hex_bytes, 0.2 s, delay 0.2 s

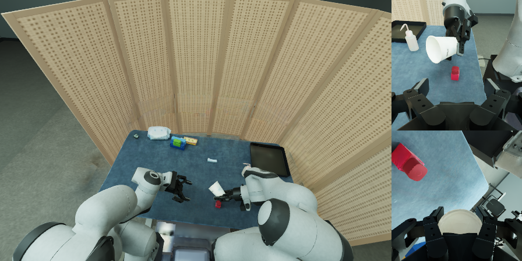R 167 1000 352, -86 51 6, -44 -67 -60, 51. L -2 931 356, 86 50 -7, -7 -1 -100, 85. Camera 1148, 3 75 66, 100 -3 0

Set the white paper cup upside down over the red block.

7FE807800803805CD06717FD8037FC800800800017
